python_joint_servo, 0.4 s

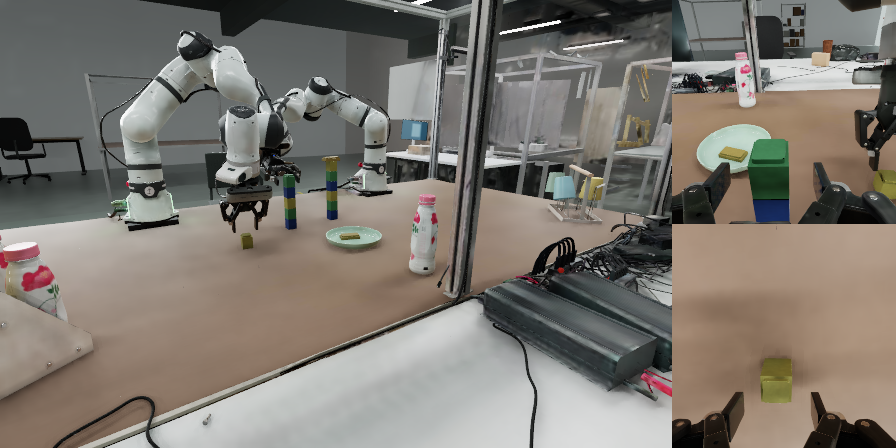R joints -92 -43 114 -125 53 118 -6, 433 -310 63, -21 2 -98, -10 -100 0, 64. L joints 49 -63 -119 -103 35 141 -117, 321 -110 172, 95 -2 -30, -2 -100 -1, 76. Camera 1441 -610 386, -81 51 -29, 53 85 0
right.servo_j([-1.613, -0.748, 1.994, -2.180, 0.927, 2.051, -0.111])
right.gripper.move(0.064)
left.servo_j([0.861, -1.099, -2.076, -1.806, 0.610, 2.463, -2.047])
left.gripper.move(0.076)

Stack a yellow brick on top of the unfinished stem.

right.servo_j([-1.637, -0.769, 2.029, -2.176, 0.958, 2.067, -0.113])
left.servo_j([0.863, -1.103, -2.077, -1.798, 0.603, 2.447, -2.050])
